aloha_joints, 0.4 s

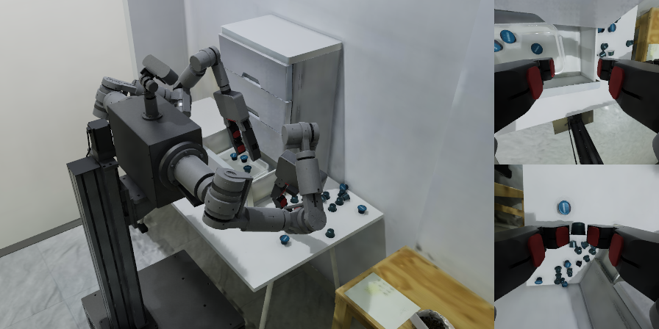R joints 158 -78 51 96 70 -119 49, 415 -228 131, 8 29 -96, -30 92 25, 14. L joints -153 -96 137 -100 -53 117 -76, 453 95 216, 16 -30 -94, -12 -95 28, 106. Camera -550 -1267 1316, 49 67 -56, 81 -59 0
[-2.669, -1.681, 2.387, -1.743, -0.932, 2.044, -1.323, 1.00, 2.766, -1.369, 0.897, 1.679, 1.214, -2.075, 0.858, 0.13]

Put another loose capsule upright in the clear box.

[-2.587, -1.760, 2.360, -1.730, -0.901, 1.877, -1.299, 1.00, 2.703, -1.329, 1.051, 1.764, 1.260, -1.958, -0.003, 0.05]
